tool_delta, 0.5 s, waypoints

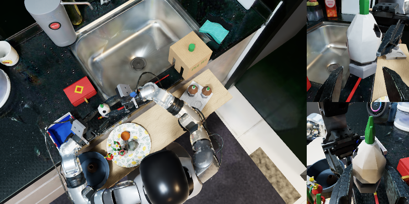R -172 910 263, -93 10 -35, -35 2 94, 38. L -191 938 246, 64 9 76, 77 -1 -64, 53. Camera 1070, 0 95 30, 100 0 0

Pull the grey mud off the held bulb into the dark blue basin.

R500500500500500500462 L497500518500500499499
